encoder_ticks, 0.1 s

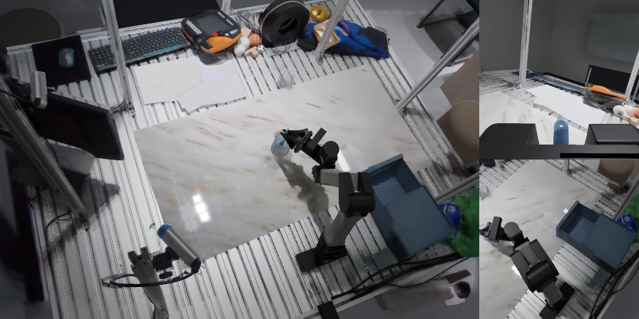R joints -15 105 43 68 -48 -5, 466 0 166, 84 54 8, 53 -83 16, 12. Camera -87 587 1399, 36 -27 -89, -35 -93 14
1872,3242,2537,2827,1499,1997,12

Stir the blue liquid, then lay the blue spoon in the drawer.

1867,3284,2533,2887,1486,1970,0
